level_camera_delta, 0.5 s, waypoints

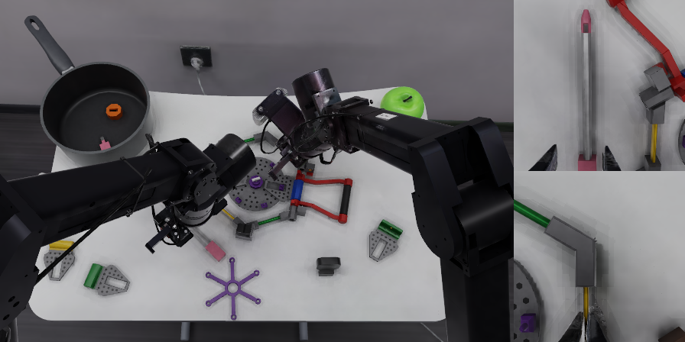R 70 820 426, -31 91 27, 67 1 75, 3. L -98 776 273, -15 98 14, 69 0 72, 27. Camera 841, 1 91 42, 100 -2 0

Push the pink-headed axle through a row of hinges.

R500502495500500500497 L500500500500500500501
